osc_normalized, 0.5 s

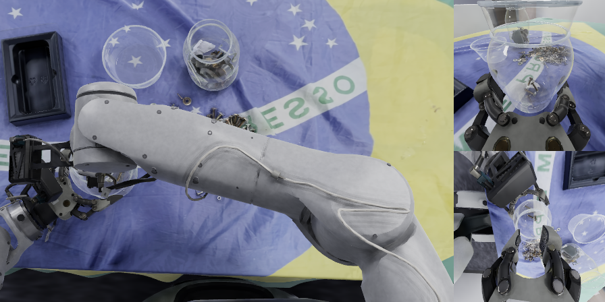R 354 229 174, -2 31 -95, 100 7 0, 38. L 358 236 61, 61 -78 -10, -79 -61 0, 108. Camera 216 6 1050, 18 0 -98, 2 -100 0

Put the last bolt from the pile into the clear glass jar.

[0.070, -0.707, -0.063, 0.023, 0.007, 0.419, 0.41, 0.000, 0.000, 0.000, 0.000, 0.000, 0.000, -0.49]
